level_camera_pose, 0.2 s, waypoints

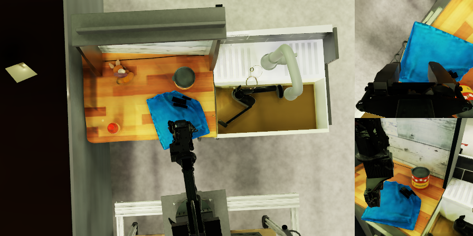R 15 1316 18, -1 100 -2, -65 1 76, 40. Camera 1412, 0 100 5, 100 0 0
R504829255499600498435501576040

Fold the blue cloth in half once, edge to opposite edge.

R506832254500600499443501582040
